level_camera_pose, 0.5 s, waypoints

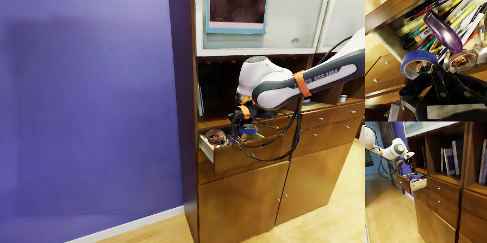R 279 284 666, 5 92 40, -99 0 11, 13. Camera 281, -2 34 94, 100 6 0
R570571417505592540401500511013

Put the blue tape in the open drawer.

R569577418505591541401499513000
